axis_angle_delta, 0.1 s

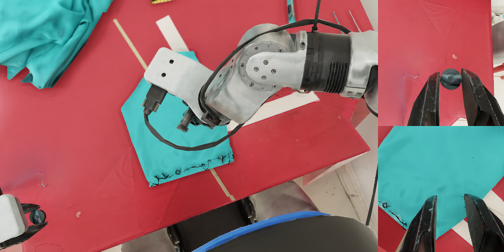R 238 -32 46, 18 22 -96, 64 -76 -5, 24. L 170 217 68, 2 -66 -75, -100 -4 1, 17. Camera 103 26 749, 16 -6 -99, -35 -94 0

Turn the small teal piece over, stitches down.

right position: 0.1 4.0 0.4; rotation: 0.31 0.00 -0.95 17.8; gripper: 2.5
left position: 0.0 0.0 0.0; rotation: -0.49 -0.56 0.67 0.1; gripper: 0.3
